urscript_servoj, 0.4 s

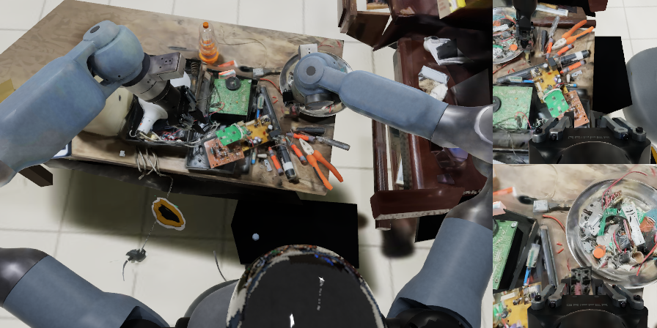R joints -144 -58 104 87 155 -30 62, 596 -107 88, 31 2 -95, 3 -100 -1, 29. L joints 125 38 -99 -93 -45 28 72, 467 133 227, -5 -42 -90, -99 11 0, 25. Camera 44 48 1061, 36 -1 -93, -4 -100 0
servoj([-2.5075, -1.0107, 1.8167, 1.5213, 2.6966, -0.5166, 1.0830]) # right
rq_move(182) # right
servoj([2.1734, 0.6673, -1.7299, -1.6289, -0.7786, 0.4930, 1.2566]) # left
rq_move(193) # left

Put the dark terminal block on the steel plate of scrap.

servoj([-2.4546, -1.0558, 1.6330, 1.3752, 2.5590, -0.5285, 0.7785]) # right
rq_move(197) # right
rq_move(194) # left
